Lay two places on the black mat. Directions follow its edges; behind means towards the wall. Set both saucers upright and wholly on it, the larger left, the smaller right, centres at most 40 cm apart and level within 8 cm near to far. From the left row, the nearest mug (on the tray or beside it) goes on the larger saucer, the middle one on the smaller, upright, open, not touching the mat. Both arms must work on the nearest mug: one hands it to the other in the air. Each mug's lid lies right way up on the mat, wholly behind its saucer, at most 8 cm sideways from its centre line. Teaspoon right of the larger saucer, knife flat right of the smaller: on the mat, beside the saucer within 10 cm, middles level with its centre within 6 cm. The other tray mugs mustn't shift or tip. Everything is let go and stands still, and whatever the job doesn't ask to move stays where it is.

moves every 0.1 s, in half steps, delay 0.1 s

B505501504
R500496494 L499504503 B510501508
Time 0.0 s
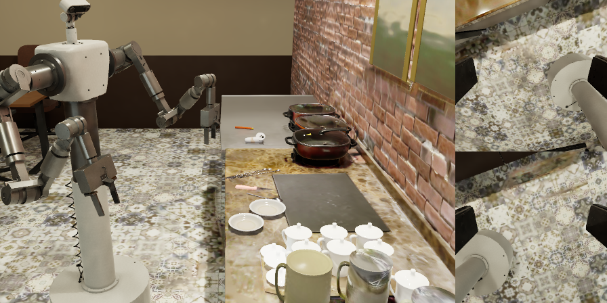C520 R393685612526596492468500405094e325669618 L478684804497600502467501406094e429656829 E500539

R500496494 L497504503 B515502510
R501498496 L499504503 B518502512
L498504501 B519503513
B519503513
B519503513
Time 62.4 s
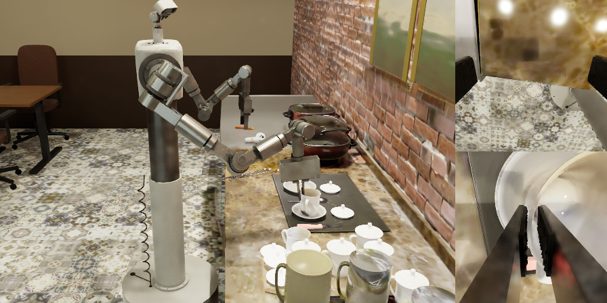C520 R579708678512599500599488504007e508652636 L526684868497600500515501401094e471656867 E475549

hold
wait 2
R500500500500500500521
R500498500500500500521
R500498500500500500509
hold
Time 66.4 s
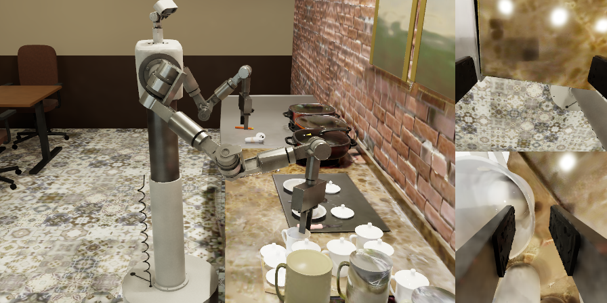C520 R569705606493599491565512575028e501638596 L526684868497600500515501401094e471656866 E475549

R498518499
R498518499
R498518499
R498510499
hold
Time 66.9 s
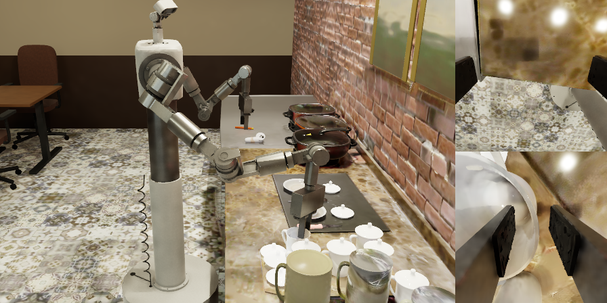C520 R568710605492599491564512576028e500641597 L526684868497600500515501401094e471656866 E475549

hold
hold
R500500500500500500472
R500500500500500500472
R500500500500500500492
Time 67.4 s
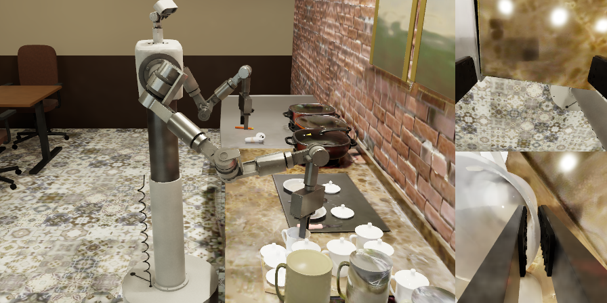C520 R568710605492599491564512576008e500641597 L526684868497600500515501401094e471656866 E475549

R500500500500500500494
R501500502500500500494
R500502500500500500494
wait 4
R500490500
R500480500
R498464509
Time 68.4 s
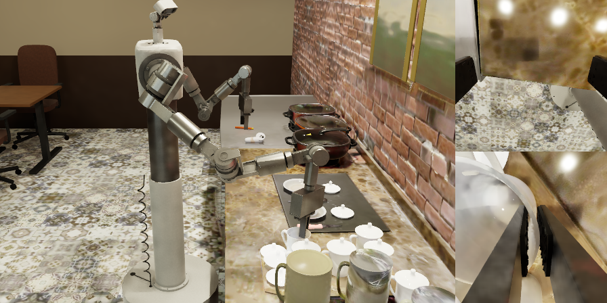C520 R568710605492599491564512576007e500641597 L526684868497600500515501401094e471656866 E475549

R499452517
R498456542500512500494
R495464568500526500494
R492470588500542500494 L502500485499504496500
R491474597500554500494 L505502469498506492500
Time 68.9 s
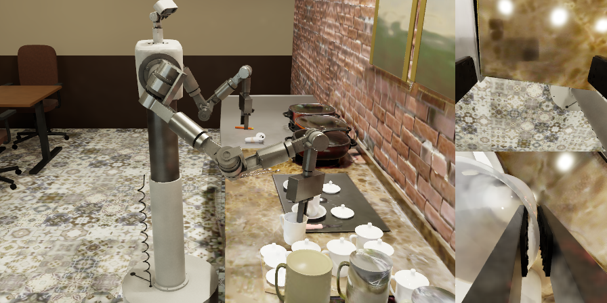C520 R567700614491599491572512568007e503640600 L526684867497600500515501401094e471656866 E475549

R489476603502556499494 L511504438495512485500
R490478605502558499494 L514504412494516479500
R491480605501558502494e519522586 L514506394491520476500e468532462
R490478607501556502494e518522590 L516504385490524472500e461532461
R489482610500556500494 L517506382491524471500
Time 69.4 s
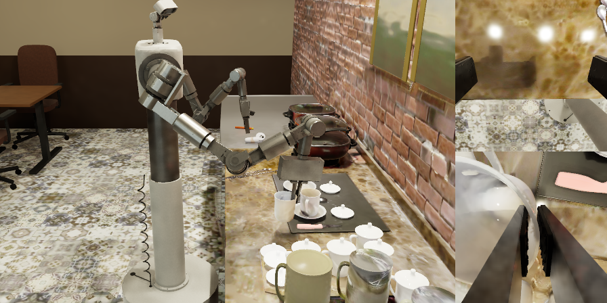C520 R564693641488599497598513518007e509645618 L529685849513599495502495400094e466661859 E475549

R490484607500558500494 L517506380491522471500
R491488609502558499494 L515506381491522471500
R490494607502556499494 L514504379490522472500
R488500608500556500494 L512504371486518473500e409484341
R488500608500558500494 L514502377490520472500
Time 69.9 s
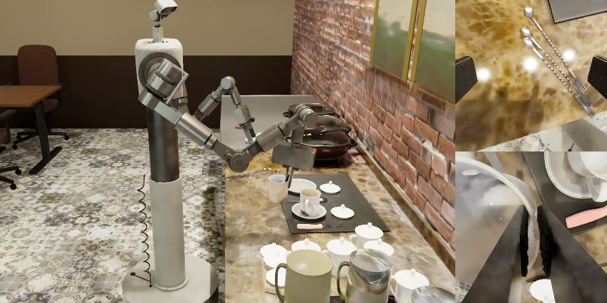C520 R562690670488599504592512462007e510649641 L535686816537591480476489404094e451668823 E475549

R489508610502558499494 L514506379490522472500
R488510608502558499494 L513506381491524471500
R488510608501556502494 L513506381491522471500e448526543
R488512608501556502494 L513504383490522472500e463528565
R489510605502556499494 L512506386491524471500
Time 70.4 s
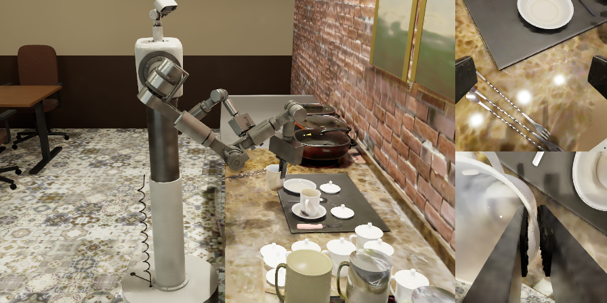C520 R559692701493599510551512415007e503652668 L540686780557573461452491413094e432671818 E475549

R488510601500554500494 L515504383491524471500
R490508584500544500494 L514504392493522475500e504510549
R491506569502534499494 L511502405493518477500e520508561
R495504547500524500494e492496521 L509502437497514482500
R495502533500516500494e500496506 L507500458497508488500
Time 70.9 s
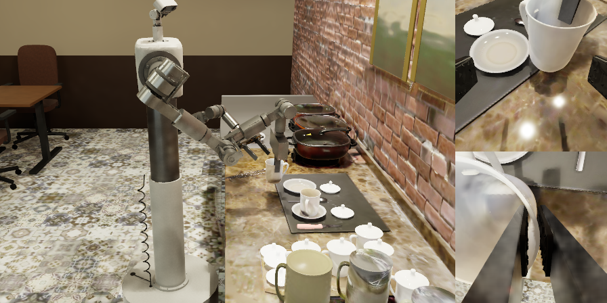C520 R557694724498599512510512401007e496651686 L543687752563555445434499425094e429675828 E475549

R500500515500508500494 L505500480498504494500e514500519
L501500496e514500521
hold
hold
hold
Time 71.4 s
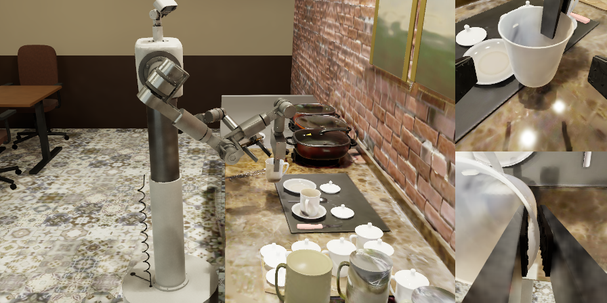C520 R557695727499599512504512401007e496651686 L544687748563552442432501426094e432675831 E475549

L507512490
L517526480
L534538465
L545548455e551486495
L542540458e556484505
L540528467
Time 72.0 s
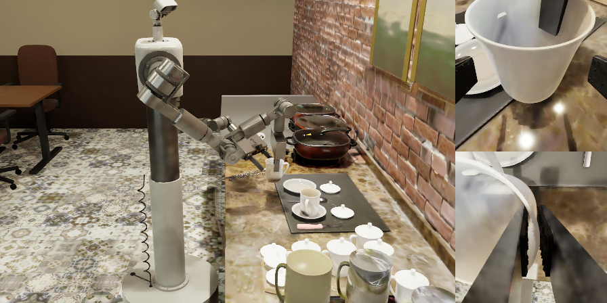C520 R557695727499599512504512401007e496651686 L551697739563552442432500426094e437673829 E475549

L529518477
L518508482
L510504493e520494511
Le515496514
hold
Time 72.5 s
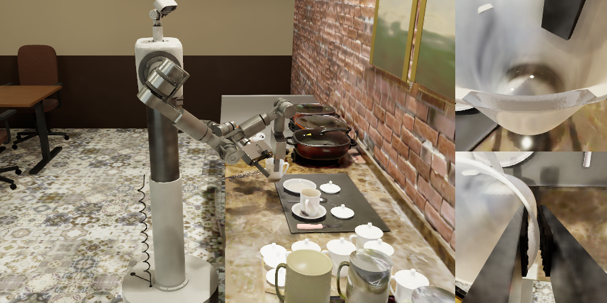C520 R557695727499599512504512401007e496651686 L557701734563552442432500427094e444670827 E475549

hold
hold
L500500500500500500460
L500500500500500500460
L500498500500500500460
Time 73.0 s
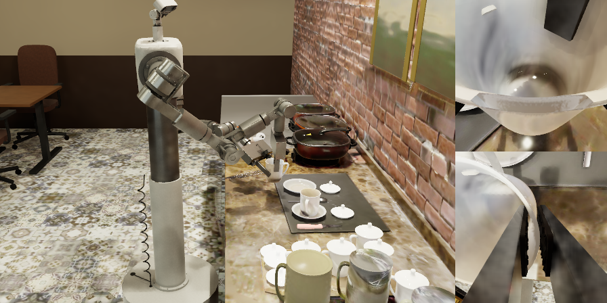C520 R557695727499599512504512401007e496651686 L557701734563552442432500427082e445670828 E475549

L500498500500500500460
L500500500500500500460
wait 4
R500498500500500500522
R499496498500500500522
R499498498500500500509
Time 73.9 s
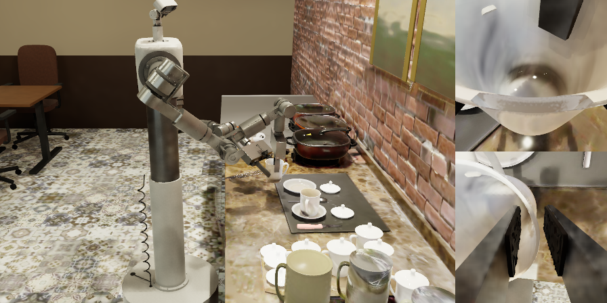C520 R557695727499599512504512401023e496651686 L557702734563552442432501427082e445670828 E475549

hold
hold
hold
R499484498
R499468498
R500442494
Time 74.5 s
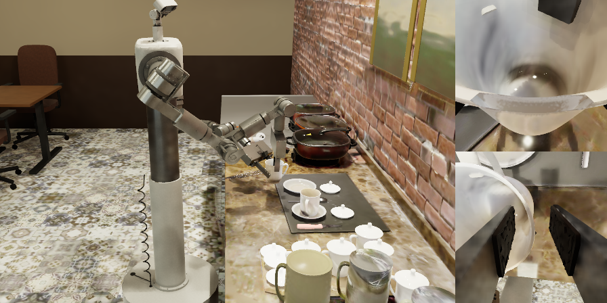C520 R557692726499599512504512401028e497650686 L557702735563553443432501427082e445670829 E475549

R501420489
R495420454e537484468 L511500503e524494518
R487426420e536494446 L522500504e536488523
R484456394 L546498509
R478484381 L562502513
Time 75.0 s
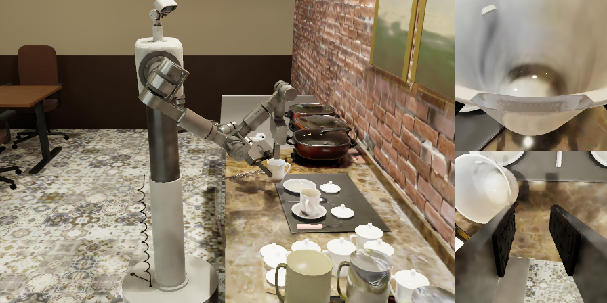C520 R555675718499599512505512401028e504646682 L559702735563552443432501426082e448669831 E475549

R475496378 L580500516
R475498378 L593502519
R474498376 L593506519
R475498378 L586512517
R475498378 L562526511
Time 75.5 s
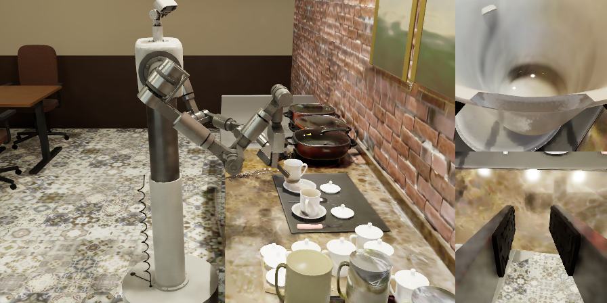C520 R548672682499599512505512401028e504653657 L582705740563553443432501427082e468659833 E475549

R474496376 L542536509
R476496388 L520540505e525476493
R478498398e480500404 L504536501
R484498425e483498422 L499526498
R490498451 L500518500
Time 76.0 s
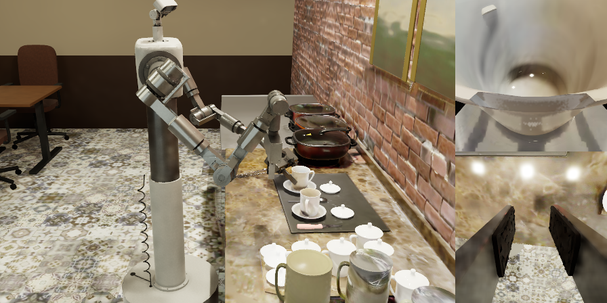C520 R542671653499599512505512401028e500655635 L590714741563552442432501427082e477652831 E475549

R496498478 L500510500
R498500494
hold
L499504502
hold
L499500502500500500514
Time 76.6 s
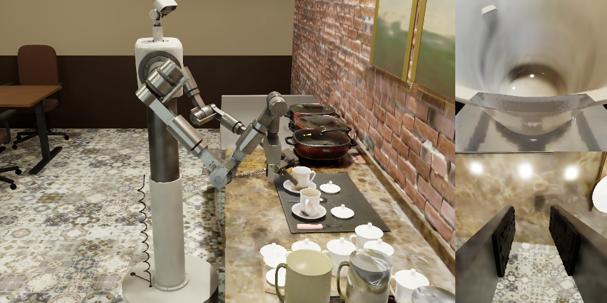C520 R541671648499599512504512401028e499654629 L590714740563551442432501427082e477651829 E475549

L499500502500500500513
L498500501501500502507
hold
hold
hold
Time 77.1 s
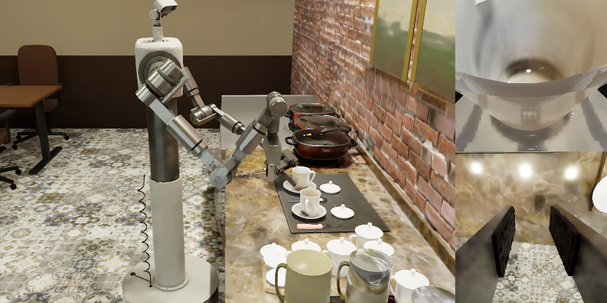C520 R541671648499599512504512401028e499654629 L590715740562552442432501427096e477652830 E475549

L493494506
L487488512
L476480524
L467474531
L456468542
L446460551
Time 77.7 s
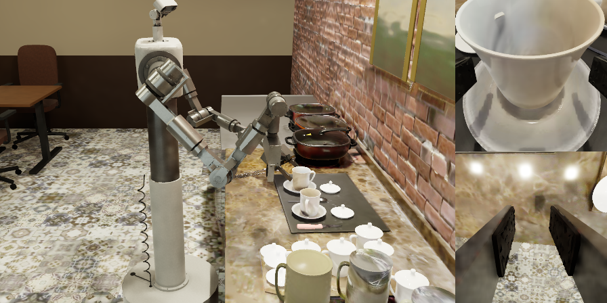C520 R541671648499599512504512401028e499654629 L584709745563552442432500427095e471657839 E475549

L441458555
L441458555
L456470542
L471482527e467516516
L485492513e477512499
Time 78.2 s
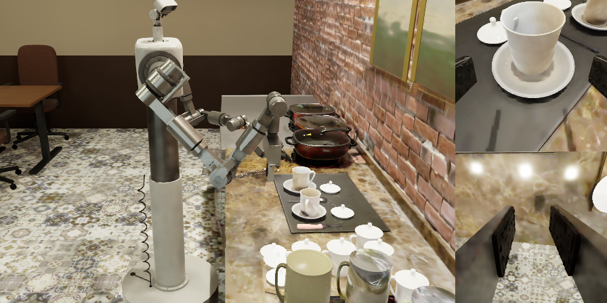C520 R541671648499599512504512401028e499654629 L571699759563552442432501427095e461664854 E475549

L494498502
hold
hold
hold
hold
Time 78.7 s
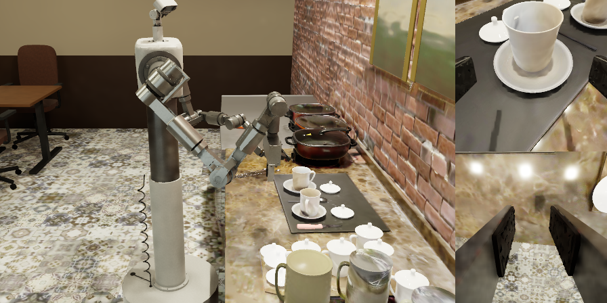C520 R541671649499599512505512401028e499654629 L570698760563552442432501427095e458666854 E475549

hold
hold
hold
hold
hold
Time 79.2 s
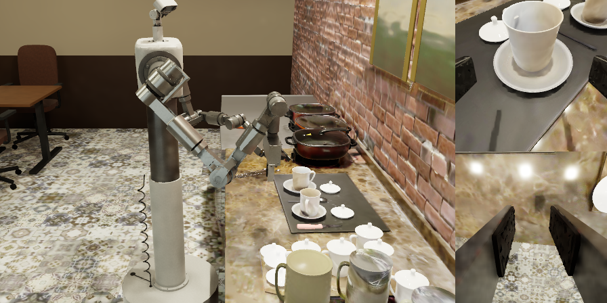C520 R541671649499599512505512401028e499654629 L570698760563552442432501427095e458666854 E475549

hold
hold
hold
hold
hold
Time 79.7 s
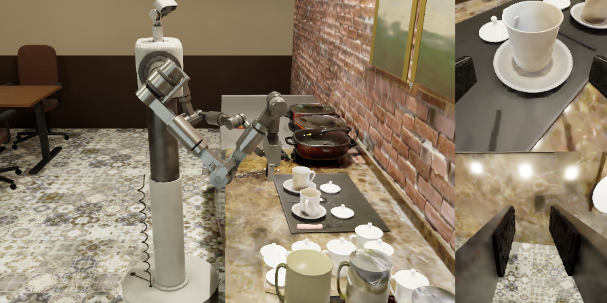C520 R541671649499599512505512401028e499654629 L570698760563552442432501427095e458666854 E475549

done
